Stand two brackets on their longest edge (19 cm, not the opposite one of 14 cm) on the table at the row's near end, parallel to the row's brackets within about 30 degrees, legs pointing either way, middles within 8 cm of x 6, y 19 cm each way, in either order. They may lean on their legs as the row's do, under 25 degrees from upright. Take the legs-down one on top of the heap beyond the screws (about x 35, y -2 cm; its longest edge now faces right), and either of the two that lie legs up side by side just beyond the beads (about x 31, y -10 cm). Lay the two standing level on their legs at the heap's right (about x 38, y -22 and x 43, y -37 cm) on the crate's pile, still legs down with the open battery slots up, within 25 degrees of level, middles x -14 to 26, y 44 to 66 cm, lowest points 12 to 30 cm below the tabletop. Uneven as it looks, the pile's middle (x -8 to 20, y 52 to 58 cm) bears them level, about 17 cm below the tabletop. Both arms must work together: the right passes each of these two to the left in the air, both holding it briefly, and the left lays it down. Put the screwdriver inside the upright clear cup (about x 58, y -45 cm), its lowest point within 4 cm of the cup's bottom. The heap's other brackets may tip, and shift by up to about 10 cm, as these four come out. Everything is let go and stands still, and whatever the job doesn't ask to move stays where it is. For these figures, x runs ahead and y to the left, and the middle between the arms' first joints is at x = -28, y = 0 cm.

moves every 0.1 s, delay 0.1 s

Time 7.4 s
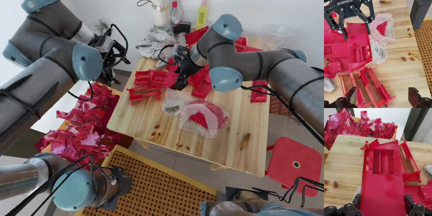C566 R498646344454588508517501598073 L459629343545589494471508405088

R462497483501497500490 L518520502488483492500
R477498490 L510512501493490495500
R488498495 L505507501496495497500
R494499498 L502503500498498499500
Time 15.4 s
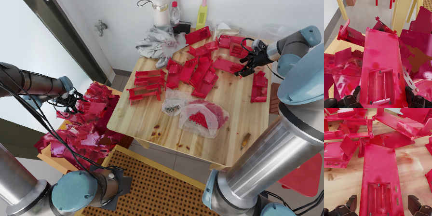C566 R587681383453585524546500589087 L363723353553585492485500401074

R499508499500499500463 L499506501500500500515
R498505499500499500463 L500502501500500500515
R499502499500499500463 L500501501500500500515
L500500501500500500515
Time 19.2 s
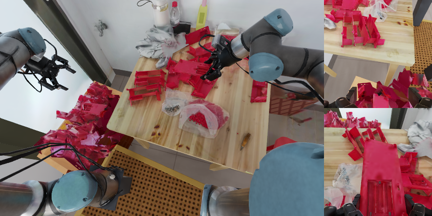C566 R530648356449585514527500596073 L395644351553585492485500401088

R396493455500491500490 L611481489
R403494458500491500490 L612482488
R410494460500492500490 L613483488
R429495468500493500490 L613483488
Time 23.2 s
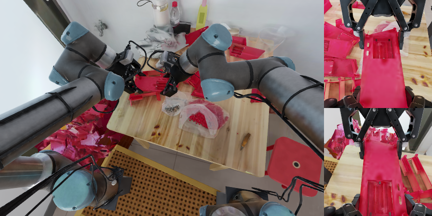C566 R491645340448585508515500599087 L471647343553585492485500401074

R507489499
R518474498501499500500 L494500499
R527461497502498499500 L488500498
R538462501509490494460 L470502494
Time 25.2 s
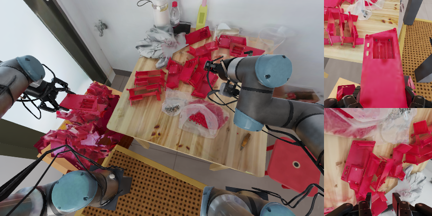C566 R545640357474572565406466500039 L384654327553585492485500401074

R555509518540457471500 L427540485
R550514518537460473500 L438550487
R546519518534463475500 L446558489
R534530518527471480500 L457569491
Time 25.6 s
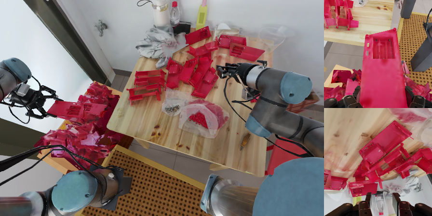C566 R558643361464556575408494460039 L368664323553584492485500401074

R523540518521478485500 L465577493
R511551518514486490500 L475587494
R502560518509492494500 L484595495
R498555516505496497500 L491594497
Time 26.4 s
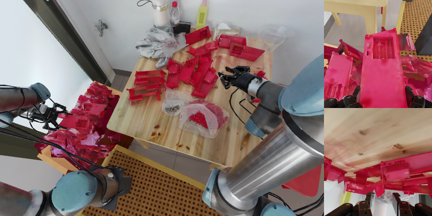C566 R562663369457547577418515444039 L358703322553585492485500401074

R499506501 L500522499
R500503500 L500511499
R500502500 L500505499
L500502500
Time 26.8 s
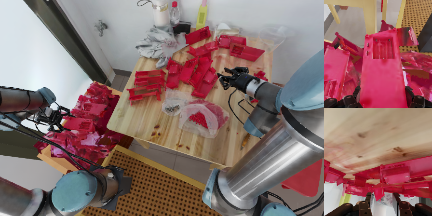C566 R562664369457548576418515444039 L359708322553585492485500401074

L499501500
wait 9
R497503505500499501500 L501507500
R493505510 L501513500
R487511519501498503500 L501528500
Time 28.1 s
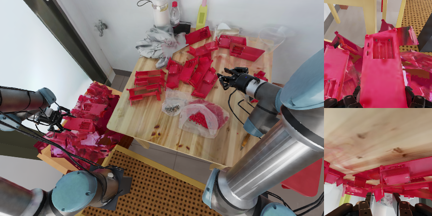C566 R562665370456548576419515444039 L358710322553585492485500401074

R481516527501496504500 L501540499
R480518529501497503500 L501541499
R481517528501497503500 L501539499
R483515524 L501533499
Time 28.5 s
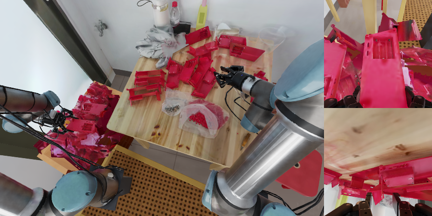C566 R558668376453546575420513442039 L358718322553585492485500401074

R486513521 L501527499
R490509514 L501519500
R494506509 L500512500
R497504505500500500460 L500506500500500501515
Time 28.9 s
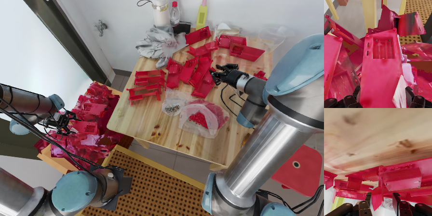C566 R555671380452545575420513441039 L358724321553584492485500401074

R499502502500500500460 L500503500500500501515
R500501501500500500460 L500501500500500501515
L501501500500500500515
R500500500500500500472 L501501500500500500508
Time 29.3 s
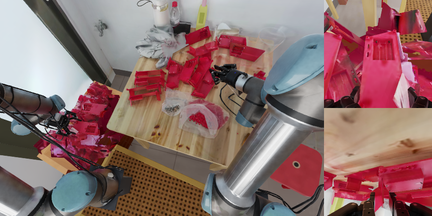C566 R554671381452545575420513441007 L358724321552585492485500401088

R500500500500500500487
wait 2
R505499498 L499494500
R510497496 L497487500
R518495493 L491470501
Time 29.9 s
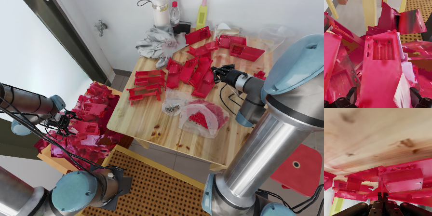C566 R555671380452545575420512441002 L358724321552585492485500401088

R525492490 L485453503
R526482489 L485435503
R525474490 L487421502
R520456491 L495408501
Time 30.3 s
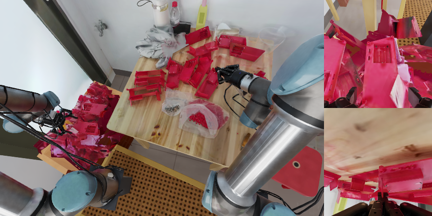C566 R561668378452545575420512441002 L355710322553585492485500401088

R516441492 L502399500
R507437489496502498497 L507393499
R499437485492504496497 L511389499
R480453475481509491497 L516391502
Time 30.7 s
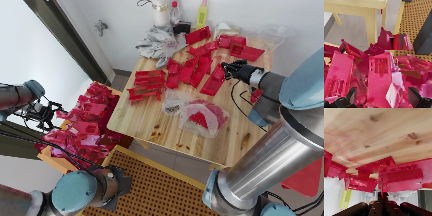C566 R564656377453547575420512442002 L356689322552585492485500401088

R463468465471514487497 L520394505500501498500
R447483455461518483497 L527401511500501497460
R437494447454521480497 L533407517499502495460
R432498443451523478497 L541417525499503493460
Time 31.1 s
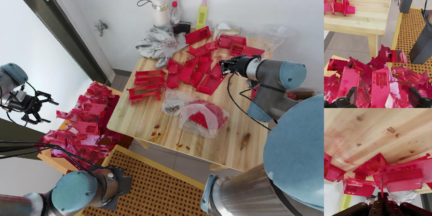C566 R554649369467569564414506449002 L361665324554584491484500401087

R429500439449524476497 L548424532498504491490
R428500438448524475497 L557435541498505489464
R427499437448524475497 L563442549497506487479
R427498437448524475497 L570451557497506485488
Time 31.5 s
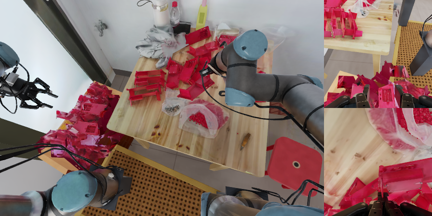C566 R534651354494596526405503468002 L375646333561578487480499402042

R426499437448524475497 L576458562496507484488
R426499438448523474497 L580464566496507483500
R425499438447523474497 L582466568496508482500
R425500439448523475497 L577470565496507483500
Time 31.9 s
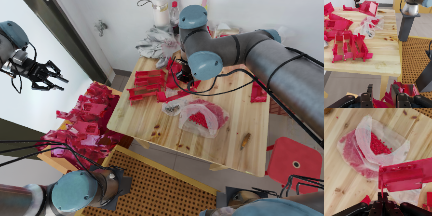C566 R516652340514597481402511484002 L393637349570569481474499403036

R425500439448523475497 L572472561496507484500
R429508444454521478497 L558478549497506487500
R433516449460518481497 L545483538498504490500
R441529457469514485497 L529489525499503494500
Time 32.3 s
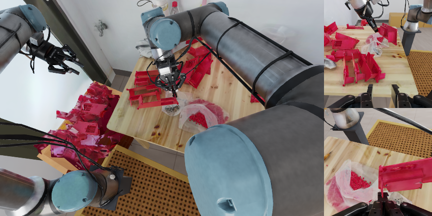C566 R499653326523578442403524494002 L408631361576559475469500405036

R447540463477510489497 L517493515499502496500
R454551470486507493497 L509496508
R460558474492504496497 L505497504
R468552480496502498497 L502498502
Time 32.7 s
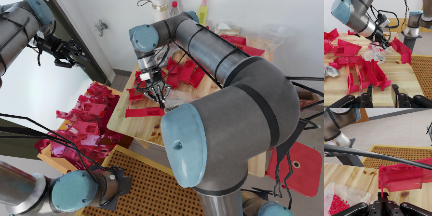C566 R488663320524567430405530497002 L411630364578558474468500405036

R476544485 L501499501
R485530490
R491518494
R495510496
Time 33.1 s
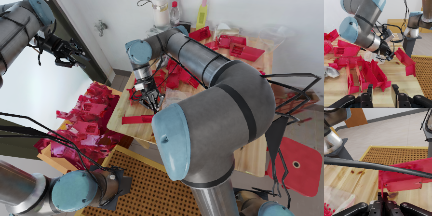C566 R483673316524566429405531497002 L411630364578557474468500405036

R498505497
R499503498
R500502498
hold
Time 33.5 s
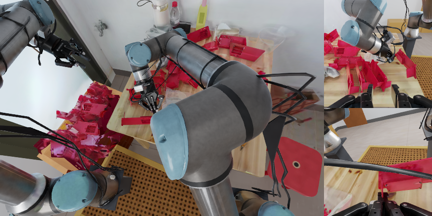C566 R482674316524566429405531497002 L411630364578557474468500405036

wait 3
R500507499
R500514500
R500519500
R500523500
R500522500
R500521500
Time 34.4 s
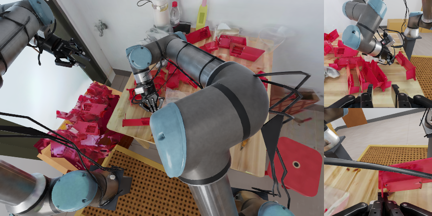C566 R482678316524566429405531497002 L411630364578557474468500405036

R500515500
R500510500
R500506500500500500532
R500503500500500500532
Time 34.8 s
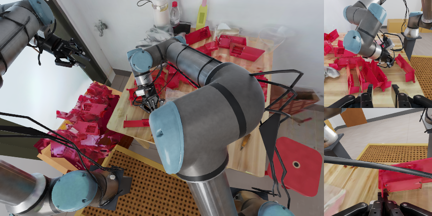C566 R482682316524566429405531497002 L411630364578557474468500405036

R500501500500500500532
R500500500500500500532
R500499500500500500521
R500499500500500500506
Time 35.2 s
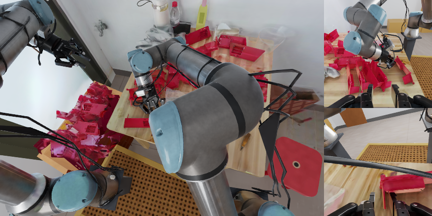C566 R482682316524566429405531497034 L411630364578557474468500405036

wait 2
R498494504
R497489508
R494476518
R492466526
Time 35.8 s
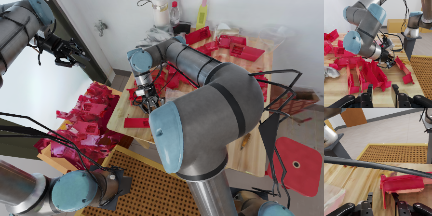C566 R482680317524566429405531497034 L411630364578557474468500405036

R496457535
R502451542
R516444551
R528439559
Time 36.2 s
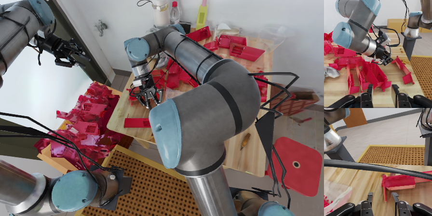C566 R481670325524566429405531497034 L411630364578557474468500405036

R537438562502501501500
R543438564503502502500
R546445560509505505489
R547452555515507508489
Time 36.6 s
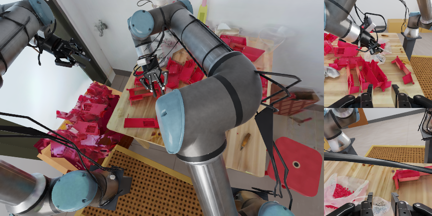C566 R491654341521568430404529499034 L411630364578557474468500405036

R547464547524511513489
R546471540532515517490
R545482532539518521500
R544489526544521524500
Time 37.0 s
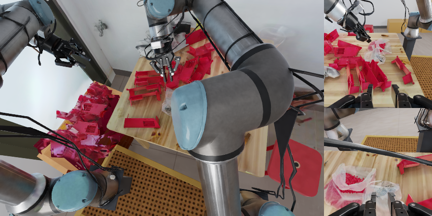C566 R501648351508582443402518513023 L411630364578557474468500405036

R544493522548523526500
R544495520550524527500
R544496519551524528500
R544496518552524528500
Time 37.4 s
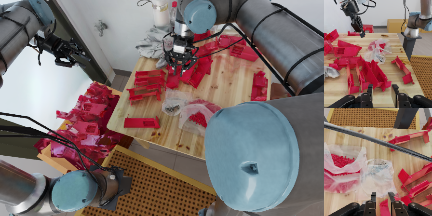C566 R511647357480596481407488533023 L411630364578557474468500405036

R544496518552524528500
R544495517552524527500
R542498516549523526500
R541502514547522524500
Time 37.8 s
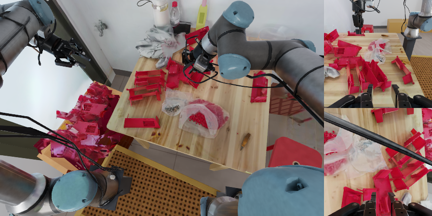C566 R521647362460587527421452538023 L411630364578557474468500405036

R535515512538517519500
R529527509529513515500
R523543507520508510500
R517554506511505506500
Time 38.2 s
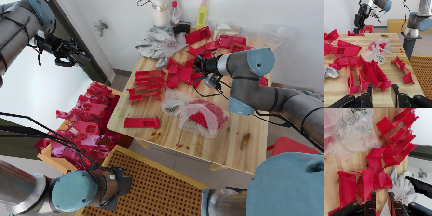C566 R529651365454568556435431530023 L411630364578557474468500405036

R512551505506503503500
R509545504503501501500
R506531502
R504519501
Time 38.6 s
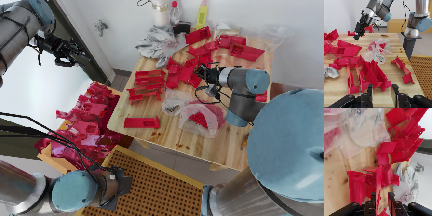C566 R532663366453564561437427528023 L411630364578557474468500405036

R502510501
R501505501
R501502501
R501501500
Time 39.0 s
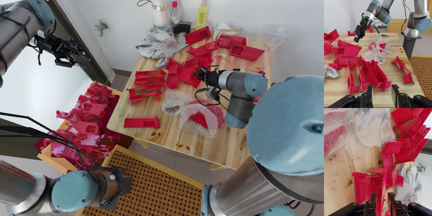C566 R532665367453564561437427528023 L411630364578557474468500405036

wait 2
R497504505500501500500
R494507509
R486514518498501501500
R480519527
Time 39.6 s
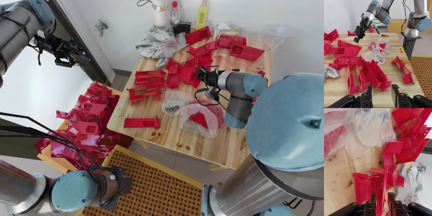C566 R532667368453564561437427529023 L411630364578557474468500405036

R479520527
R480520526499501501500
R483518522
R486516519
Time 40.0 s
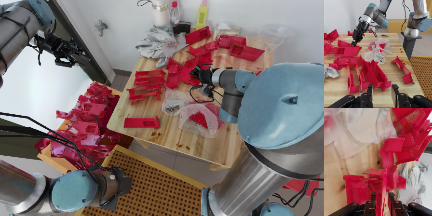C566 R526672374453565560438427530023 L411630364578557474468500405036

R491512513
R494507509
R497504505500500500476
R498502503500500500476
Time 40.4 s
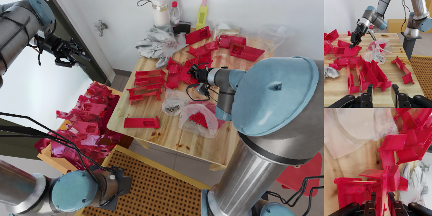C566 R525674377453565560439427530023 L411630364578557474468500405036

R499501502500500500476
hold
R500500501500500500488
hold
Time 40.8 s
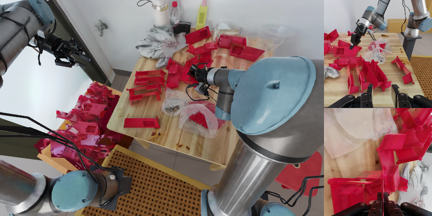C566 R524674377453564560439427530004 L411630364578557474468500405036

hold
hold
R498495499
R496489498
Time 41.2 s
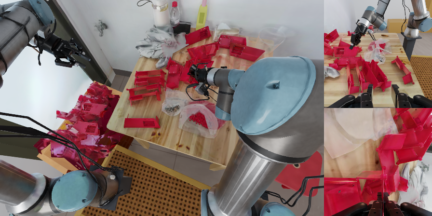C566 R524674377453564560439427530004 L411630364578557474468500405036

R492476496
R488463495
R487445495
R487432495
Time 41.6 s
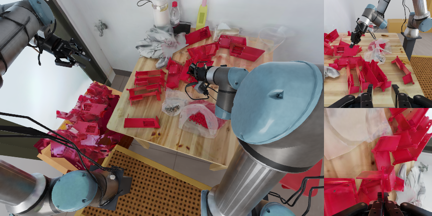C566 R522669376453565560439427531003 L411630364578557474468500405036

R486424494497502502497
R485420493494503505497
R479428487485508513497
R473436481477512521497
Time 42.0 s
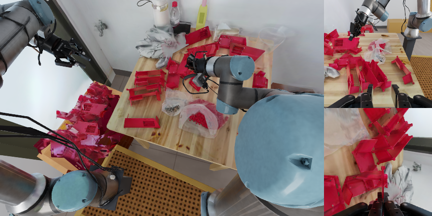C566 R518650374452566557443427537003 L411630364578557474468500405036

R466447475469516528497 L507498500
R462454472463518533497 L514496499
R460459470459520536497 L534490497
R458461469457521538497 L552485496
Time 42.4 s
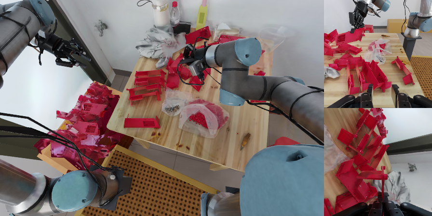C566 R510639368441567546469430564003 L415629364578557474468500405036

R458462469456521539497 L573479494
R457463469456521539497 L589474493
R458463469456521539497 L600471491
R458463469456521539497 L607469490
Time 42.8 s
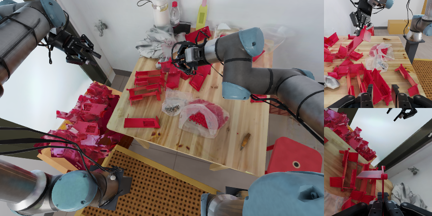C566 R499630360427560534503453588003 L435624362578557474468500405036

R461465471459520537497 L604470490
R464469473462518534497 L599472490
R471475478469515527497 L579477492
R478480483477511521497 L562482493
